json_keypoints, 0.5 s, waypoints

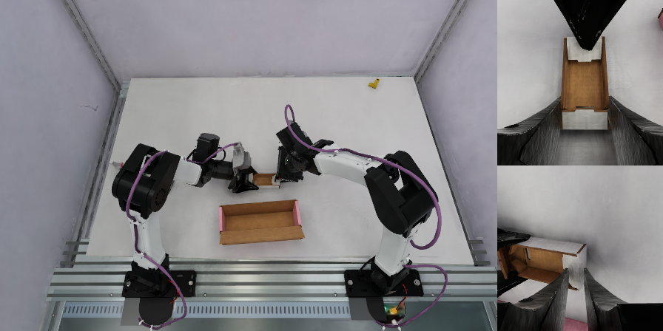R 314 -39 30, 37 31 -87, -2 -94 -34, 15. L 312 35 18, -1 -95 -30, -100 1 0, 45. Camera -167 21 946, 50 4 -87, 0 -100 -4
{"right": {"points": [269.0, -75.9, 135.1, 314.1, -22.5, 36.1, 313.5, -55.1, 24.3]}, "left": {"points": [312.8, 149.4, 54.9, 279.6, 35.4, 18.3, 344.2, 34.9, 18.3]}}

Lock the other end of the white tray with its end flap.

{"right": {"points": [268.9, -72.2, 136.3, 313.7, -29.6, 32.2, 313.1, -60.7, 24.2]}, "left": {"points": [313.2, 146.7, 53.8, 282.9, 33.1, 17.6, 337.1, 31.8, 17.0]}}
